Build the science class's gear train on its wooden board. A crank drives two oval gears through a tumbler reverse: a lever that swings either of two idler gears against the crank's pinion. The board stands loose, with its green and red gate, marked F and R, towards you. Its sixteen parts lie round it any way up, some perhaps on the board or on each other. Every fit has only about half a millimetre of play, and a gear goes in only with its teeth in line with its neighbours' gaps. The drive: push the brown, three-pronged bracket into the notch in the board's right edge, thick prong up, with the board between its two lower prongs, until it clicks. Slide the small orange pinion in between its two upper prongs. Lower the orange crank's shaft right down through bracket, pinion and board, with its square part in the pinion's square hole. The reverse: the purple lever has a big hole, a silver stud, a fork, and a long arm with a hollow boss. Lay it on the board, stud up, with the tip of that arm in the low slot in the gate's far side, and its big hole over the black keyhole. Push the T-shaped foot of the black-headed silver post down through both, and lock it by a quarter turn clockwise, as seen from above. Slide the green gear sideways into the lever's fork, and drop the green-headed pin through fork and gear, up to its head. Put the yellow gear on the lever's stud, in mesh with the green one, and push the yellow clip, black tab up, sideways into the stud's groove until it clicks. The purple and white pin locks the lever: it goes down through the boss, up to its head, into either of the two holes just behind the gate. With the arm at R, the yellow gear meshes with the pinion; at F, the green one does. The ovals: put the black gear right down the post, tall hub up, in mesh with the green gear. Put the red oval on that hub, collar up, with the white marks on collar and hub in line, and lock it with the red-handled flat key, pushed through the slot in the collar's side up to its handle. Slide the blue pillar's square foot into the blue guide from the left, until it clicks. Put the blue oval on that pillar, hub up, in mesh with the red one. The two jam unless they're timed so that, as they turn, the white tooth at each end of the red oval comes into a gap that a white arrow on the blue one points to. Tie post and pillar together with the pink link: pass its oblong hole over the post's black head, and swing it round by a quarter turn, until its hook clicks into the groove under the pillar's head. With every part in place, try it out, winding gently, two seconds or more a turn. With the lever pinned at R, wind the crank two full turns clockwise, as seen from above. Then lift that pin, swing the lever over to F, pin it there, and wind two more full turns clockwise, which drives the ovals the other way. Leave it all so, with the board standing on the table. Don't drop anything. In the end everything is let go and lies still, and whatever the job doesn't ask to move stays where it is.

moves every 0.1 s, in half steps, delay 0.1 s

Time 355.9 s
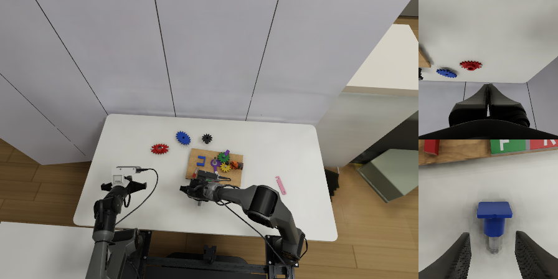C561 R490762325504598520598500478039 L420730333497574568400499496000

R508542499500502498500
R510534502
R509528506
R507524507
R507522509
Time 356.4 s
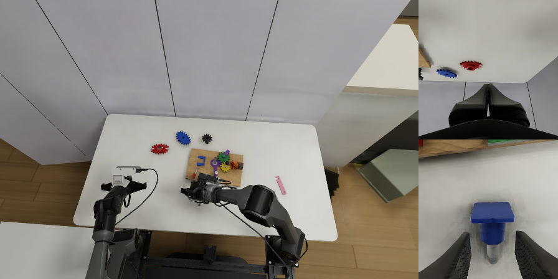C561 R491768324505598519597500477039 L420730333497574568400499496000

R507522509
R507520507
R509516508
R509514508
R507514509
